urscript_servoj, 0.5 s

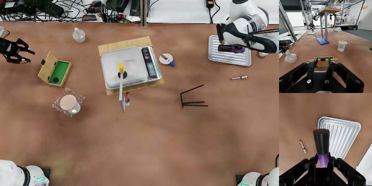R joints -9 46 21 -79 -38 114 -65, 718 -520 103, -2 -33 -94, 100 1 -3, 40. L joints 6 56 34 -72 -69 63 148, 597 600 159, -18 -90 -40, -98 21 -2, 45. Camera 3 0 1023, 42 2 -91, 3 -100 -1
servoj([-0.1634, 0.8001, 0.3751, -1.3781, -0.6712, 1.9864, -1.1327]) # right
rq_move(138) # right
servoj([0.1027, 0.9851, 0.5875, -1.2494, -1.1965, 1.0933, 2.5757]) # left
rq_move(125) # left

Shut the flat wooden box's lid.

servoj([-0.0978, 0.9767, 0.2925, -1.1785, -0.7405, 1.9941, -1.1063]) # right
rq_move(255) # right
servoj([0.2108, 1.1305, 0.5192, -1.0804, -1.2694, 1.0184, 2.5065]) # left
rq_move(126) # left
